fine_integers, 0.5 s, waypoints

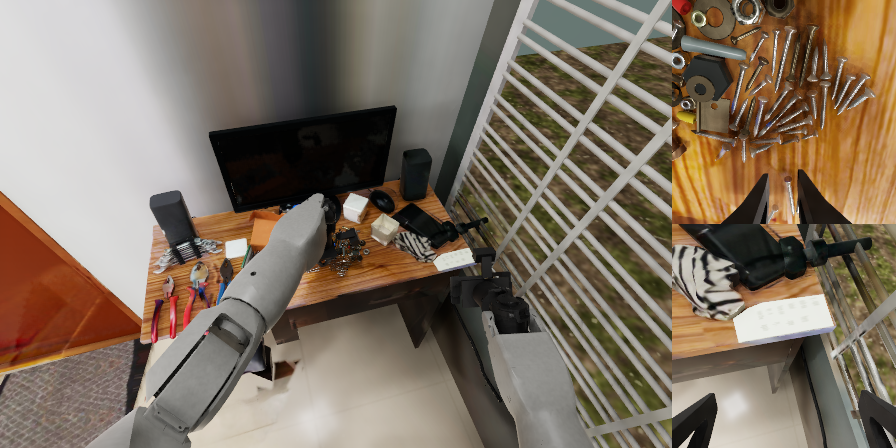R 586 -277 91, 77 -5 -63, 3 -99 12, 89. L 679 105 27, 0 0 -100, -97 -24 0, 17. Base. Camera 161 61 826, 63 0 -77, 0 -100 0
58566,-27710,9127,27546,1131,12960,8891,67929,10477,2678,24751,-19311,-33,1708,0,0,0

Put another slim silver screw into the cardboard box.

58566,-27711,9127,27546,1131,12960,8891,68018,10945,1936,24777,-19306,-39,1824,0,0,6
